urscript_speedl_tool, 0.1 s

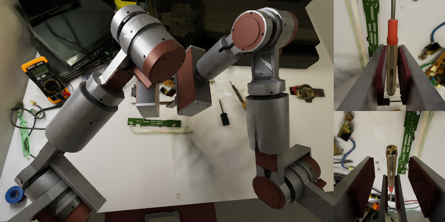R 64 498 224, -33 94 -1, 2 0 -100, 32. L 17 516 222, 16 99 0, -2 0 100, 10. Camera 624, 10 93 35, 99 -10 0

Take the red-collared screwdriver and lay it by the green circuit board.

speedl(in_tool([0.013, -0.020, 0.043, 0.00, 0.00, 0.00]), a=5) # right
rq_move(173) # right
speedl(in_tool([0.000, 0.000, 0.000, 0.00, 0.00, 0.00]), a=5) # left
rq_move(255) # left
